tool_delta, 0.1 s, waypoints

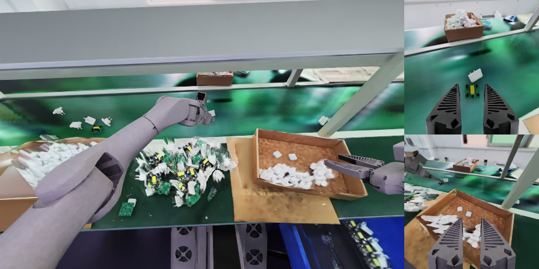R 452 492 245, -25 70 67, 94 1 34, 55. L 4 610 564, 18 76 62, 96 1 -29, 76. Camera 646, -2 80 60, 100 2 0

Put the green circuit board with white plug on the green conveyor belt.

R499500500500500500502 L503501476499499500502
